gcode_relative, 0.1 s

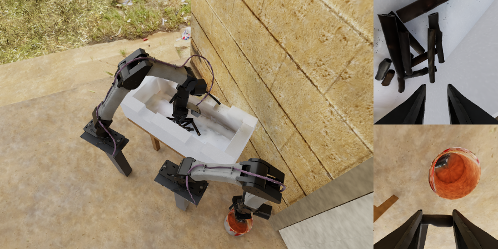R 63 -487 252, 9 -1 -100, -81 -58 -7, 39. L 243 -42 470, -38 -1 -93, -79 -51 33, 28. Camera -252 -374 1401, 45 26 -85, 50 -87 0

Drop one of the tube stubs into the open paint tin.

T1 G91 G1 X-0.5 Y-0.2 Z-10.2 A0.1 B0.1 C0.2 S37.4
T2 G91 G1 X0.0 Y0.1 Z0.5 A0.0 B0.0 C0.0 S26.7
